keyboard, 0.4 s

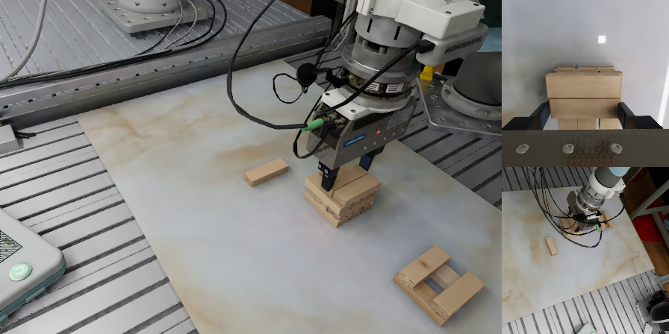R 163 382 415, 0 100 0, -83 0 -56, 74. Camera 443, 4 67 74, 100 -6 0

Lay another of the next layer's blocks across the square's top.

> r32 w1 e2 x5
